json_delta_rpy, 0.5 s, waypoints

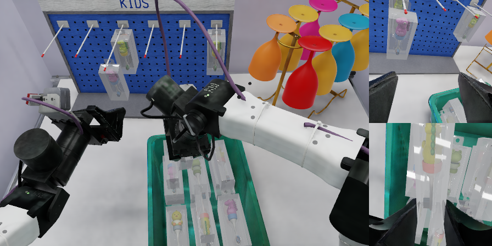R 271 31 180, 45 21 -87, 27 -96 -9, 29. L 329 207 268, 96 -26 10, -27 -92 29, 83. Camera -122 -4 751, 65 5 -76, 2 -100 -4

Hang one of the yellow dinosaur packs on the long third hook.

{"right": {"position": {"x": 24.3, "y": 53.2, "z": 26.7}, "rotation": {"roll": 16.0, "pitch": -17.4, "yaw": 13.8}, "grip": 0.18}, "left": {"position": {"x": -28.2, "y": -30.5, "z": -23.9}, "rotation": {"roll": -18.3, "pitch": 17.3, "yaw": -19.1}, "grip": 0.91}}
